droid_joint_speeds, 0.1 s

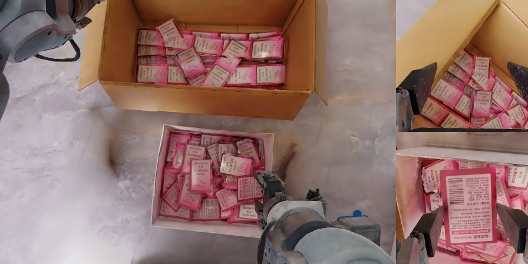R joints -82 73 5 121 98 27 80, 251 -104 166, 21 10 -97, -98 -3 -21, 58. L joints 36 -63 -1 -91 -101 23 -71, 613 214 280, 54 4 -84, 53 -79 31, 75. Camera 302 1 713, 14 4 -99, 1 -100 -4

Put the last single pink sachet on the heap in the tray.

[0.21, 0.03, -0.43, -0.69, -0.02, 0.15, -0.25, 0.53, 0.00, 0.00, 0.00, 0.00, 0.00, 0.00, 0.00, 0.25]
